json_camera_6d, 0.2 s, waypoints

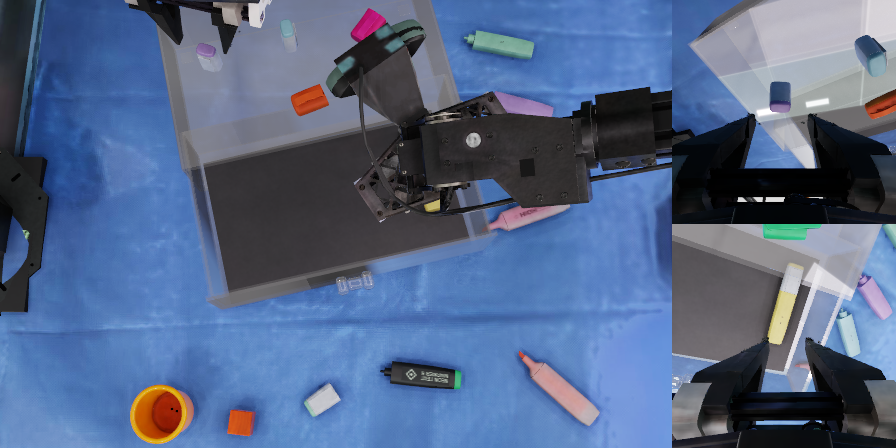R 98 -67 698, 8 -7 99, 82 -56 -10, 32. L -141 -197 701, -3 41 91, 97 24 -8, 47. Camera 782, -3 -24 -97
{"right": {"position": [0.098, -0.067, 0.698], "rotation": [-0.563, -0.827, -0.018, 0.823, -0.558, -0.105], "gripper": 0.032}, "left": {"position": [-0.141, -0.197, 0.701], "rotation": [0.255, -0.877, 0.408, 0.966, 0.244, -0.080], "gripper": 0.047}}

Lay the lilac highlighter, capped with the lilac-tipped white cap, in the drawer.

{"right": {"position": [0.114, -0.078, 0.692], "rotation": [-0.661, -0.750, 0.027, 0.750, -0.659, 0.051], "gripper": 0.033}, "left": {"position": [-0.142, -0.198, 0.702], "rotation": [0.256, -0.876, 0.408, 0.966, 0.245, -0.080], "gripper": 0.048}}
